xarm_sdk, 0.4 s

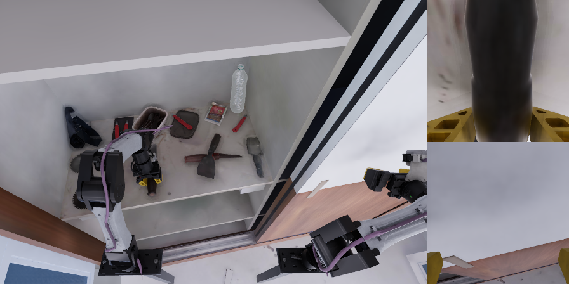R 191 -480 310, 84 1 -54, -2 -100 -4, 94. L 292 274 32, -24 -10 -97, 17 -98 6, 40. Camera -109 35 906, 57 -2 -82, -1 -100 1
right.set_servo_cartesian([190.6, -480.4, 310.3, -175.7, -57.0, -4.7])
right.set_gripper_position(850)
left.set_servo_cartesian([292.1, 274.0, 32.2, 176.6, 14.4, 8.9])
left.set_gripper_position(357)

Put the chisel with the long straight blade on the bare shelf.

right.set_servo_cartesian([190.6, -480.3, 310.3, -175.6, -57.0, -4.7])
left.set_servo_cartesian([292.9, 276.3, 23.9, 176.4, 13.4, 8.9])
left.set_gripper_position(0)
